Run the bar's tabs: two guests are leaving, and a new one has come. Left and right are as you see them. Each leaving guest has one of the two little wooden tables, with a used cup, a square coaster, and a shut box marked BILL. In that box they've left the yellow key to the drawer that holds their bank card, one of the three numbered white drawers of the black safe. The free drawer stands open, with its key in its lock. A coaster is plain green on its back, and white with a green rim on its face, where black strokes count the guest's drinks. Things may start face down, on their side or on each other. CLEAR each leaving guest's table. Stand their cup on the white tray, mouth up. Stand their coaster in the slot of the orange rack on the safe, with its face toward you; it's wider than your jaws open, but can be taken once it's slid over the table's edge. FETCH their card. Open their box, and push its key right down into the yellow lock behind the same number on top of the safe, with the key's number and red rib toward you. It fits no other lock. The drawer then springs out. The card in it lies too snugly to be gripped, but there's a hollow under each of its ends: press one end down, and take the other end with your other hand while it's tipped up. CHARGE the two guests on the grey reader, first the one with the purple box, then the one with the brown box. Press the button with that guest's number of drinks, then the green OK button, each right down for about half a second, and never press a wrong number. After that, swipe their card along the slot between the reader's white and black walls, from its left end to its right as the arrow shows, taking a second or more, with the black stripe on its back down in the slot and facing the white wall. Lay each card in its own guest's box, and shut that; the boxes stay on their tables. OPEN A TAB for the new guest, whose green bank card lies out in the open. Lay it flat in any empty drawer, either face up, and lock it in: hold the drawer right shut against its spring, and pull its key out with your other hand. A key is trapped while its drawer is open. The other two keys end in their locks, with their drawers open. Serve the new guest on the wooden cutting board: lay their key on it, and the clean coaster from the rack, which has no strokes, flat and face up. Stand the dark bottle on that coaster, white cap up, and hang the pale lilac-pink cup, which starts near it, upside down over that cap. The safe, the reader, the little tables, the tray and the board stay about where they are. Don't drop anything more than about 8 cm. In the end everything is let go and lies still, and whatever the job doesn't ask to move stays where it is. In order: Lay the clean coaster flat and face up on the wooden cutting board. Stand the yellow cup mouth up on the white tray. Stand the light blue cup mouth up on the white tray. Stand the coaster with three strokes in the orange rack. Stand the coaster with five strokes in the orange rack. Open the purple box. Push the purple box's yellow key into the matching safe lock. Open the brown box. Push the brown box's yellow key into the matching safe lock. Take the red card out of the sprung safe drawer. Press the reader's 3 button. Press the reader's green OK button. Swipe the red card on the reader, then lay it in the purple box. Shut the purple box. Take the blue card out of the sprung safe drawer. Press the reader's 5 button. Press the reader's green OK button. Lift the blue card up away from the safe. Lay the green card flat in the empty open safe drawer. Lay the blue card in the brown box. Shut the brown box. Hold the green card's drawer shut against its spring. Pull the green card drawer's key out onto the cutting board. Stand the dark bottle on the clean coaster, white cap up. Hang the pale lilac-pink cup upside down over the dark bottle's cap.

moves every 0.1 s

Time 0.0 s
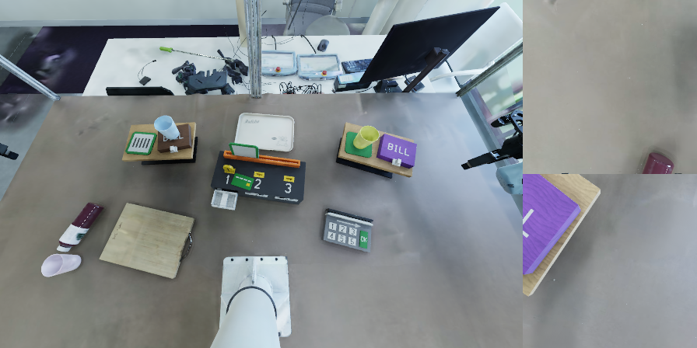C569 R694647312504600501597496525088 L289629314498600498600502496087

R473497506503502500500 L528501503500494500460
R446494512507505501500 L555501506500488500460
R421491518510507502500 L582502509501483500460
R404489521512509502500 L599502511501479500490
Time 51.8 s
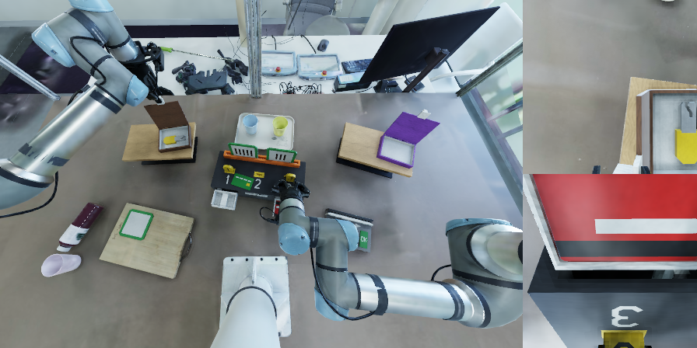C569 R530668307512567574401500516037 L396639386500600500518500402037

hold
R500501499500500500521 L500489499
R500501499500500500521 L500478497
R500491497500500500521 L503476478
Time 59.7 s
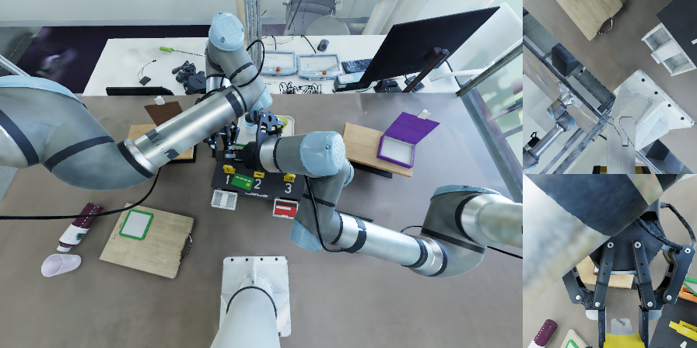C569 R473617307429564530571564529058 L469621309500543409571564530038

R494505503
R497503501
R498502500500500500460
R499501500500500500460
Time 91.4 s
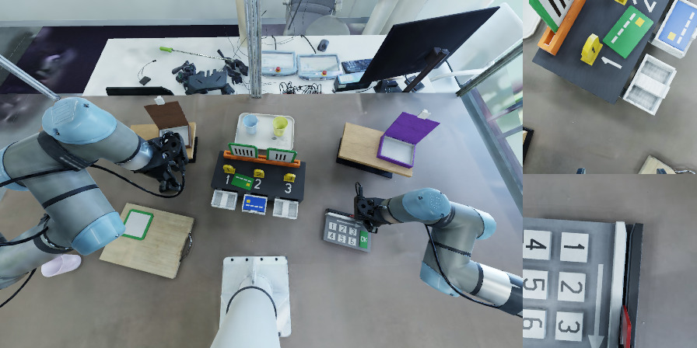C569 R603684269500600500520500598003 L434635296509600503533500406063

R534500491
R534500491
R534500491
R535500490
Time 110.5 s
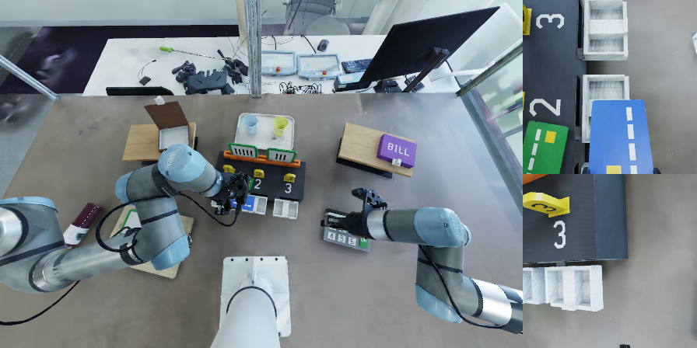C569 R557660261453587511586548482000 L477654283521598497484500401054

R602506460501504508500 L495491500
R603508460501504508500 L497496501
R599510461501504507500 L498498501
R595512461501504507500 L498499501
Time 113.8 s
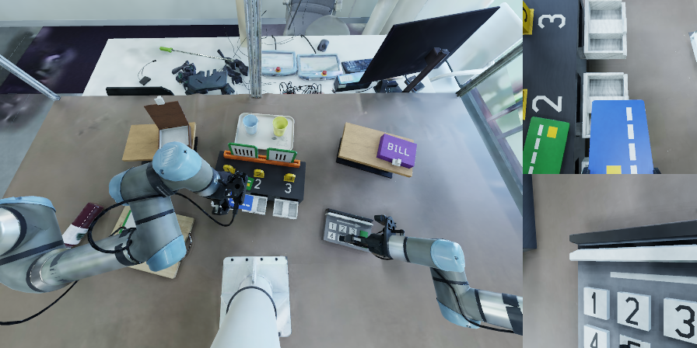C569 R582692250444581515578558479000 L476653283521598497484500401054

R502502500
R502502500
R502502500
R502502500
R502492500
R503483500
R517482500
R531484499
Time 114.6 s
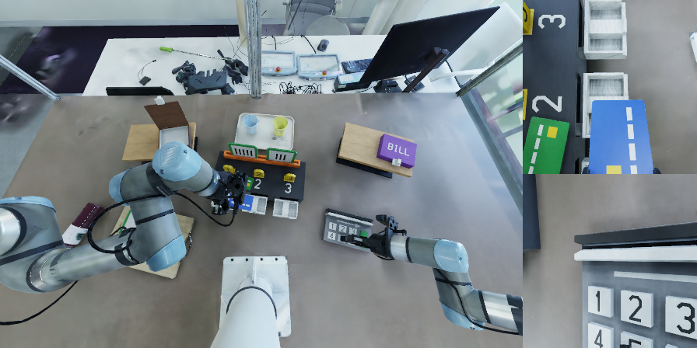C569 R582690250444581515579558479000 L476653283521598497484500401054

R546489499
R555493499
R560497499
R563499498
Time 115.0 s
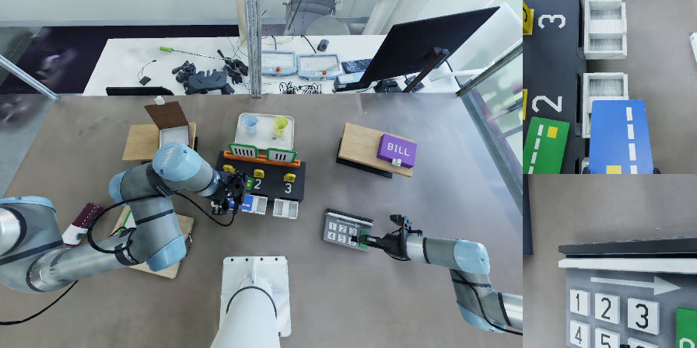C569 R594687249444581515579558479000 L476653283521598497484500401054

R549505499
R535510499
R521513500
R512514500
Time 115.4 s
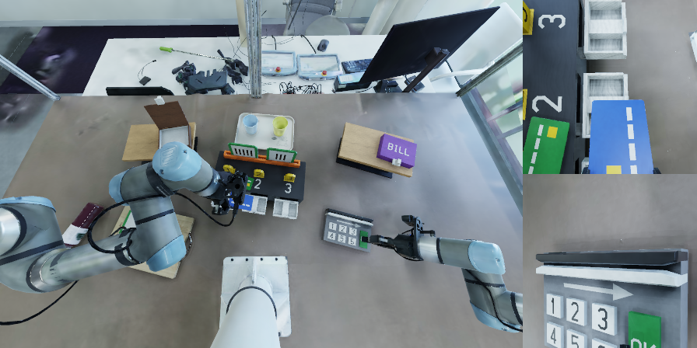C569 R603688249444582515579558479000 L476653283521598497484500401054

R506513500
R503511500
R501508500
R501505500
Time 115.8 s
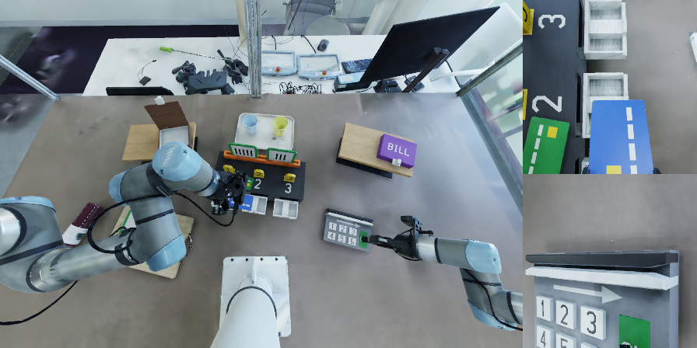C569 R604691249444581515579558479000 L476653283521598497484500401054

R501503500
R501502500
R501502500
R501502500
R501502500
R501502500
R501484500 L524496503494494498490
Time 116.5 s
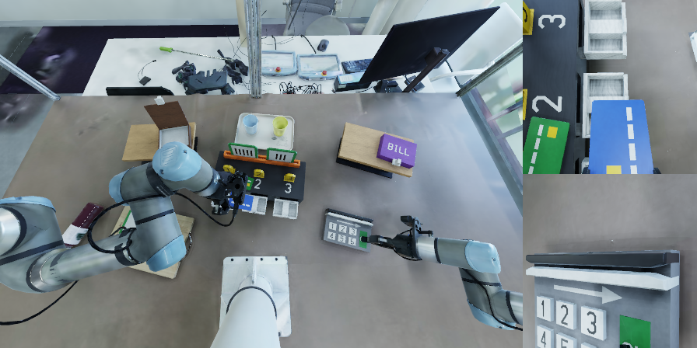C569 R604692249444581515578558479000 L476653283521598497485500401054

R502466500 L547492506487488496490
R490449506500508499500 L570488509481482495490
R479437512500515500500 L584484511477478495490
R458433522500528503526 L592482512474477496490
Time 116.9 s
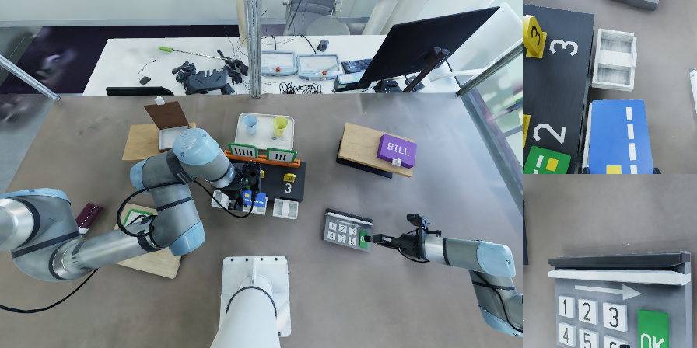C569 R602682250445581518577558475000 L490651284525596487497487401054

R441432530500538506526 L596481513473476497490
R429432537500546509526 L597480513472477498490
R422432541501550512526 L598479513471477499490
R418431543501551516512 L592480513472479500490
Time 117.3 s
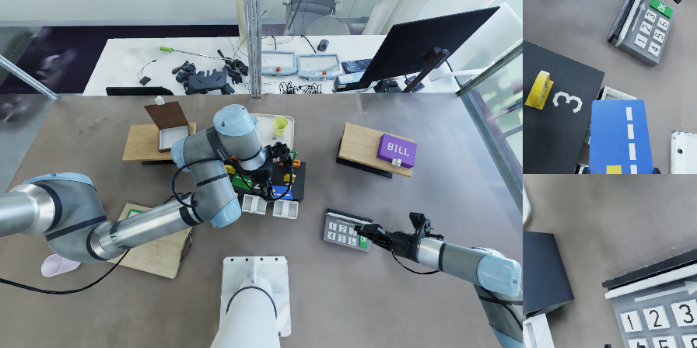C569 R586666259450578537560562450027 L513646287531590471515465408054

R416430544503552518500 L587481512473480501490
R414429544504551522500 L569485510478484501490
R414429544505550524500 L554488508483488501490
R417431542506547526500 L535492505489492501490
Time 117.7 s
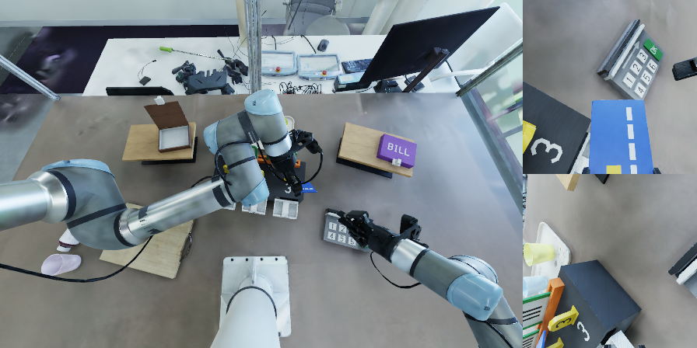C569 R565650269458569559523571434026 L531643289536584459528448419054

R420433541506544527500 L520495503494495501490
R435444533506536523500 L511497502497497501490
R449455527505528519500 L505498502
R467469518504518513500 L502499501
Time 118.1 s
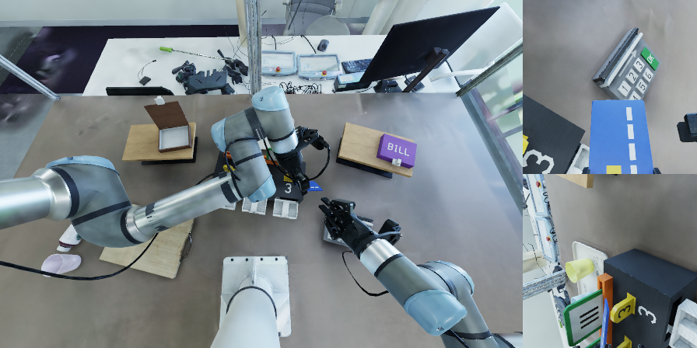C569 R550638277466559573490575435026 L535642289537582457530445422054

R480481511503511507500
R490489506502506504500
R496494503501503502500
R498497502
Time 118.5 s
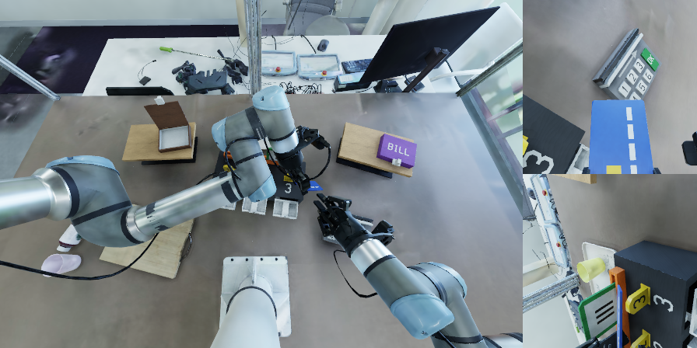C569 R545633279470555577480576438026 L535642290537582457531445422054

hold
hold
hold
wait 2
R502509510
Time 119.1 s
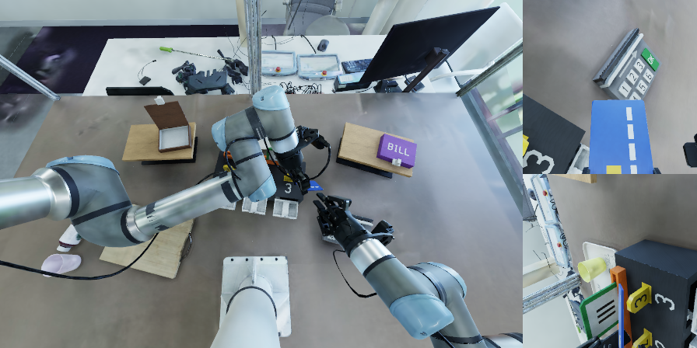C569 R545633280470555578479576438026 L535642290537582457531445422054

R503517520500499500500
R501523527
R499526531
R496524529
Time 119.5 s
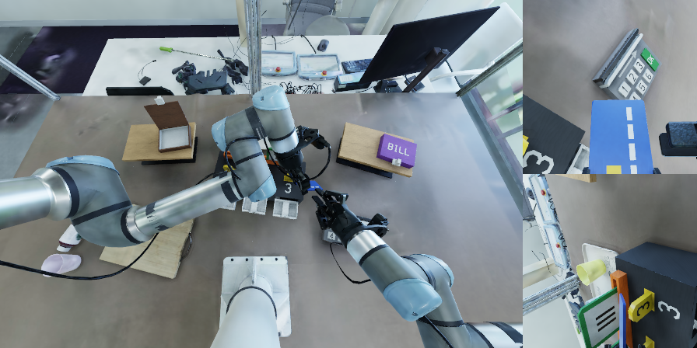C569 R545637285469555578479576438026 L535642290537582457531445422054

R494521526
R495515519
R496509512
R498506507
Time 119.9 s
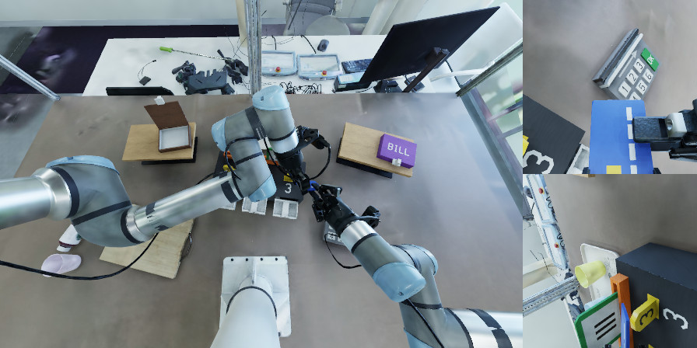C569 R544641290469555577479576438026 L535642290537582457531445422054

R499503503
R500502501500499500474
R500502500500499500474
R500501500500499500474
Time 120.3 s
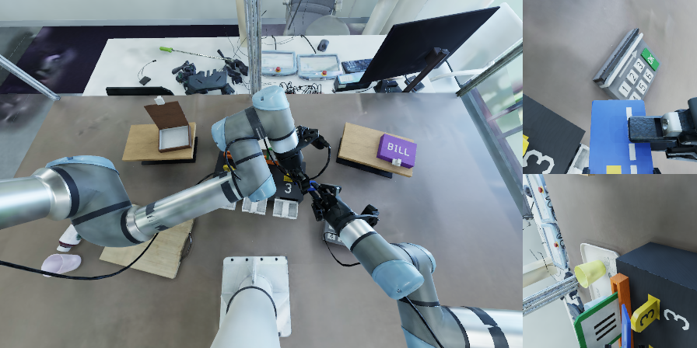C569 R544641291469555577479576438020 L535642290537582457531445422054

hold
R501501500500500500488
hold
hold
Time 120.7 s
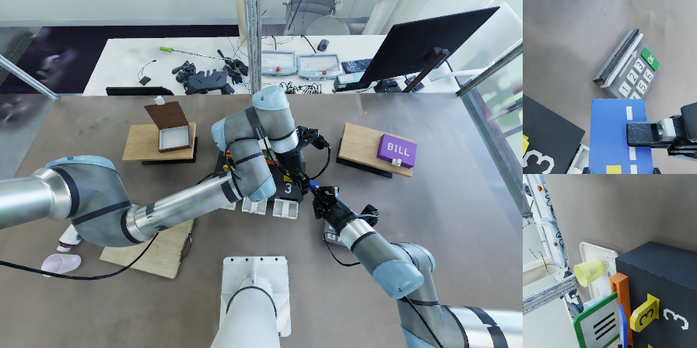C569 R543642291468555577479575438003 L535642290537582457531445422054

L501500500500500500524
L501500500500500500524
L500500500500500500524
L500500500499500500524
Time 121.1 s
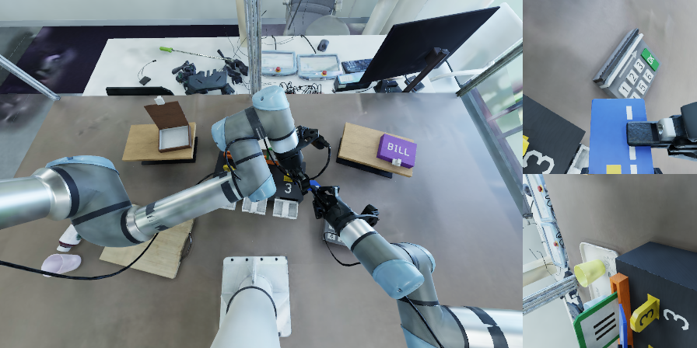C569 R544642291468555577479575438003 L535642290537582457531445422064

R501499497 L494486507499500500521
R502497495 L488473514499500500506
R510505491491501498497 L478465521502502500500
R518514487482502496497 L471460524505504500500
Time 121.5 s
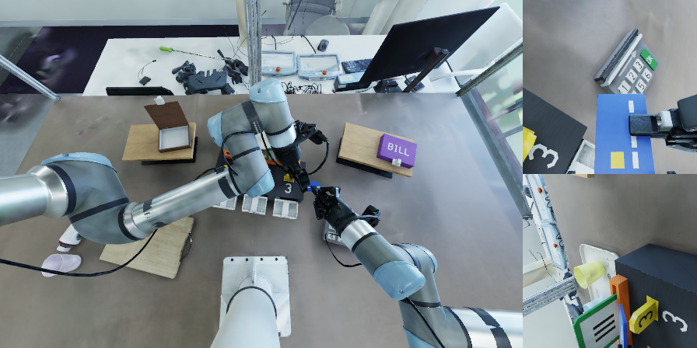C569 R545642290469557576480575436003 L532637292536582456531445422078

R529528483469505493497 L452476522514513501490
R539539481459507490497 L434494520522520503490
R546547479452509487497 L418512517528528505490
R551551477448511486497 L407523515532533507490
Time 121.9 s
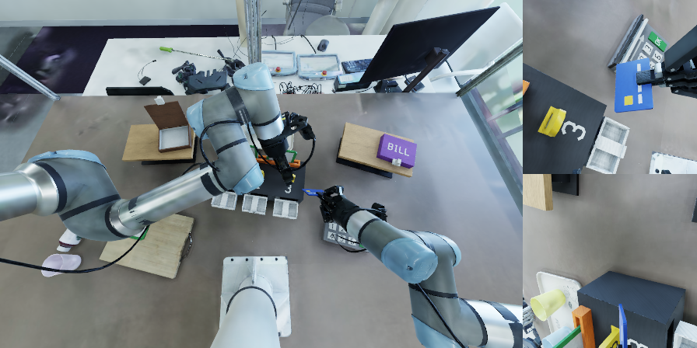C569 R553651286477579557482554418003 L519634297529589465520458411069

R552552476446512484497 L401529514533537509500
R552551475446513483497 L398532512533539511500
R538552480453512485497 L400534511531540514500
R523551485460510487497 L402535511529539515500
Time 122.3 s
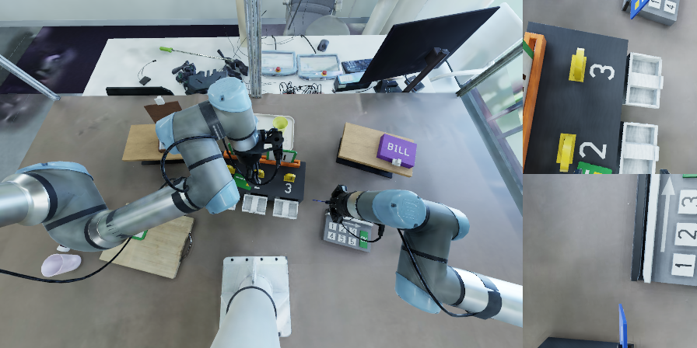C569 R565665281493598519478518404003 L495642301514598484493485401068

R500551494472507491497 L421542513523532514500
R483551501483505495497 L439549514517525511500
R482545503491503497497 L461556515511516508500
R486539503495501499497 L477561516506510504500
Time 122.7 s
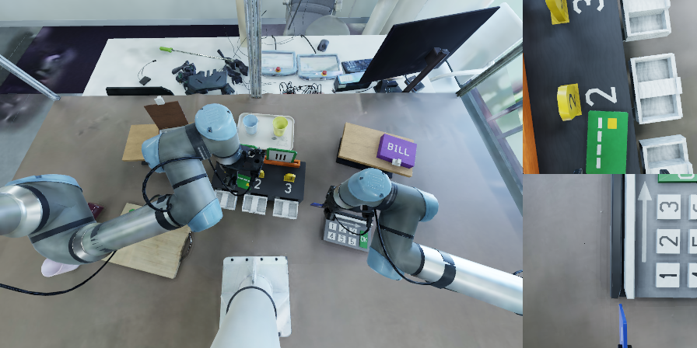C569 R564677280500600501474501403003 L479653304502600499471499404068

R491527501 L488554514503505502500
R494518500 L494546512501503501500
R496510499 L497532507
R497505499 L499520504
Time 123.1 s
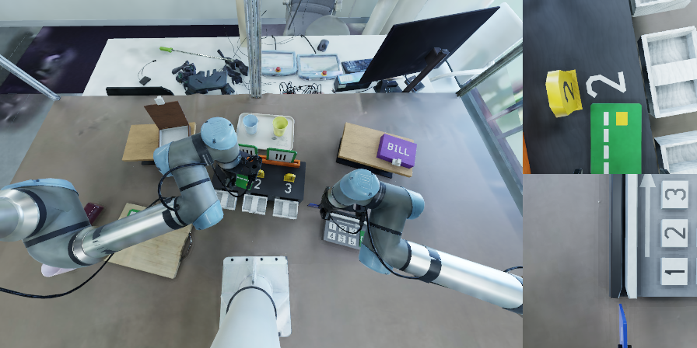C569 R563682281500600500474500403003 L477664307501600500468500405068

R498502499 L500511502
R498500499 L500506501
L500503500
hold
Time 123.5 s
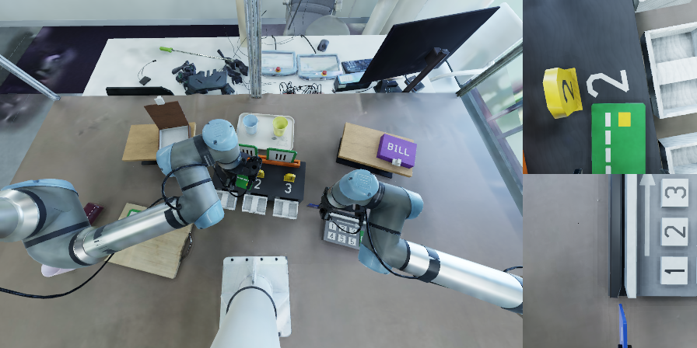C569 R562683280500600500474500403003 L477666308501600500468500405068

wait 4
R503500499500501500497 L500507500
R506500498499502500497 L500514500
R514501496 L500519500
R520501495 L500520500
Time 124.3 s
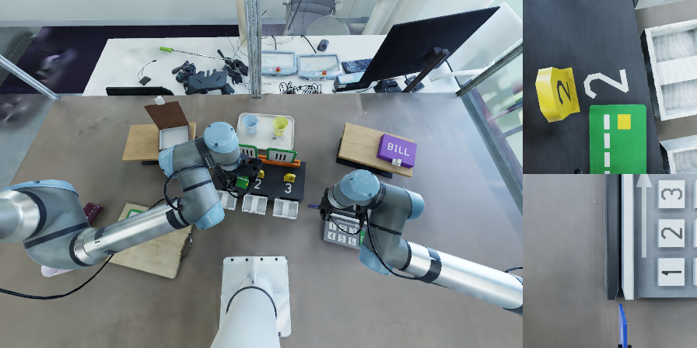C569 R563683280500600499473499404003 L477669308500600500467500405068

R525501494 L500518500
R529502494 L500515500
R531502493 L500510500
R532502493 L500506500
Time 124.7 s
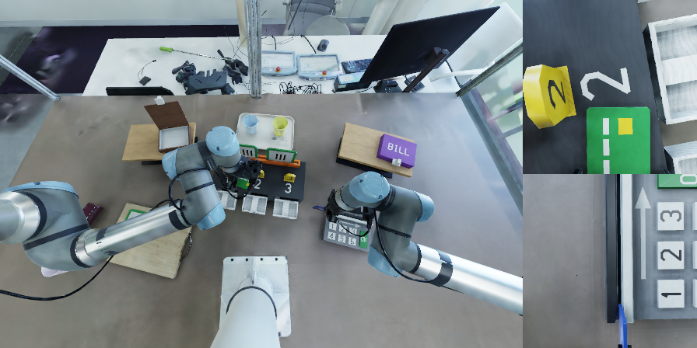C569 R569683278500600499473499404003 L477673308500600500467500405068

R533501492 L500503500500500500460
R534500492 L501502500500500500460
R534500492 L501501500500500500460
R534500492
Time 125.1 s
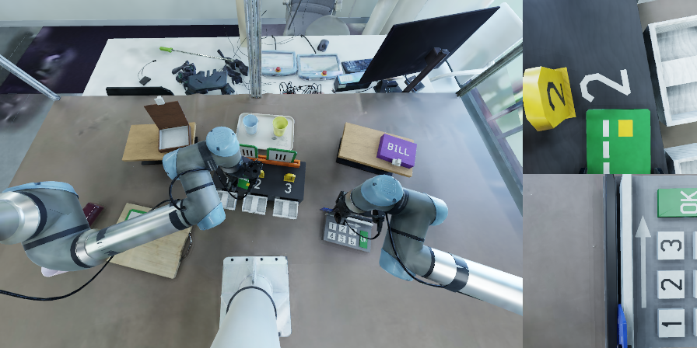C569 R576683276500600499472498404003 L477673308501600500467500405059

R500500500 L500500500
R500500500 L500500500500500500505
R494500502 L501499500500500500506
R497501501 L501498500500500500506
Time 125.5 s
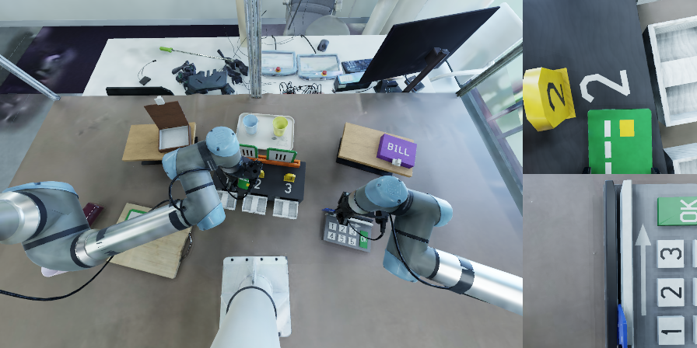C569 R578683276499600499473499404003 L477673307501600500467500405053

L500497500500500500506
L500496500500500500505
L500496500
L501496500
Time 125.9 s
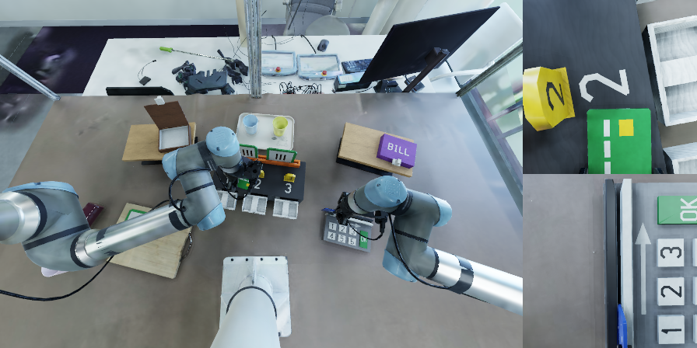C569 R578683276499600499473499404003 L477673307501600500467500405059

L501496500
L501497500
L501497501
L501498501
L501498501
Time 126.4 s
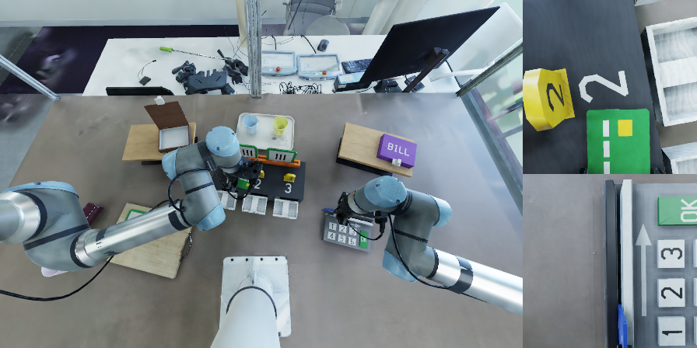C569 R578683276500600499472499404003 L477672307501600500467500405059

hold
hold
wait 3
R506499499
R513499497
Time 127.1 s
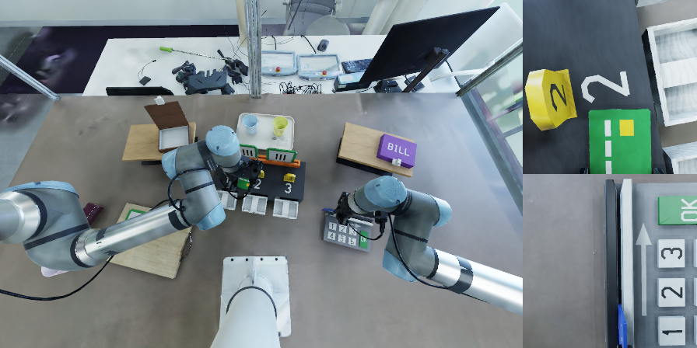C569 R578683275500600499473499404003 L477672307501600500467500405059

R521499495
R527499494
R531499493
R533499492
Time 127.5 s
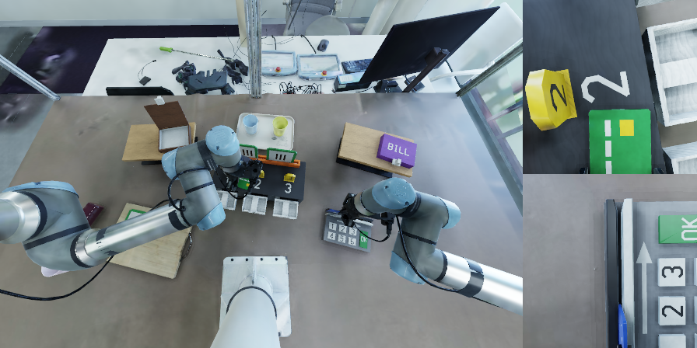C569 R584683274500600499472499404003 L477672307501600500467501405059

R534499492
R534499491
R535499491
R535499491
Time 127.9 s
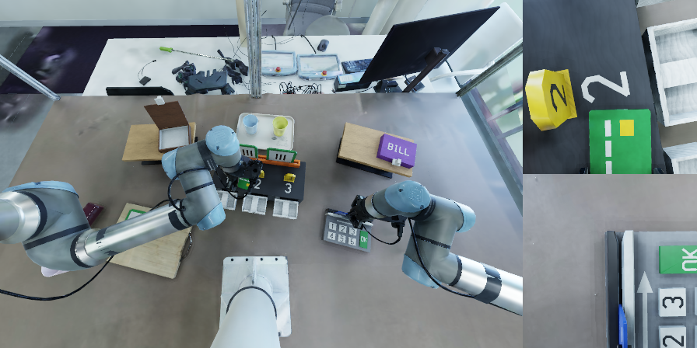C569 R592683272500600499472499404003 L477672307501600500467501405059

R535499491
R535499491
R535500491
R535500491
